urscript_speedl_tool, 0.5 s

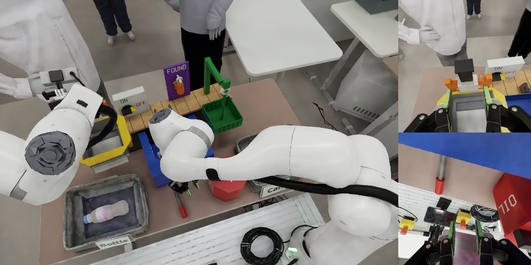R -24 849 257, 24 92 -31, 75 3 66, 34. L -336 549 404, -31 62 72, 92 2 38, 45. Camera 988, 0 86 50, 100 0 0

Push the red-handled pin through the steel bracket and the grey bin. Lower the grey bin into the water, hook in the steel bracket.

speedl(in_tool([0.032, -0.114, 0.115, 0.07, 0.64, 0.60]), a=5) # right
rq_move(156) # right
speedl(in_tool([0.014, -0.004, 0.005, 0.00, 0.07, -0.04]), a=5) # left
rq_move(122) # left
